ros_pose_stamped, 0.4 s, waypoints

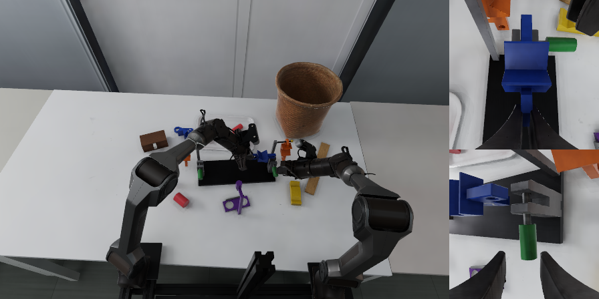R 340 -172 104, 27 61 -74, 12 -79 -60, 31. L 387 -54 116, 8 -61 -79, -99 -14 0, 8. Camera -141 24 937, 56 2 -83, 6 -100 2
right_pose: {position: {x: 0.3401, y: -0.1719, z: 0.1041}, orientation: {x: -0.934, y: -0.010, z: -0.151, w: 0.324}}
right_gripper: {position: 0.0307}
left_pose: {position: {x: 0.3869, y: -0.0544, z: 0.1164}, orientation: {x: 0.713, y: -0.622, z: 0.244, w: 0.212}}
left_gripper: {position: 0.0077}

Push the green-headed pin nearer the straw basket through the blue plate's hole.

right_pose: {position: {x: 0.3392, y: -0.1726, z: 0.1016}, orientation: {x: -0.934, y: -0.006, z: -0.147, w: 0.325}}
right_gripper: {position: 0.0300}
left_pose: {position: {x: 0.3875, y: -0.0568, z: 0.1078}, orientation: {x: 0.714, y: -0.624, z: 0.242, w: 0.206}}
left_gripper: {position: 0.0000}
